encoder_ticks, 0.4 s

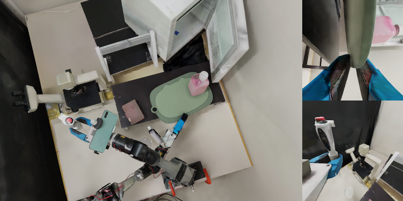R joints 45 102 -140 4 55 135, 375 131 486, 64 72 -27, 74 -67 -1, 33. L joints -73 125 -89 -46 -46 87, 304 -359 229, 68 -73 1, -3 -1 100, 7. Camera 172 -140 1534, 20 -6 -98, -30 -96 0
2564,3212,456,2093,2679,3583,33,1217,3476,1036,1525,1529,3037,7

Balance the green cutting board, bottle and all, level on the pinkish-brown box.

2564,3212,456,2093,2679,3583,23,1216,3464,1029,1533,1482,3037,0
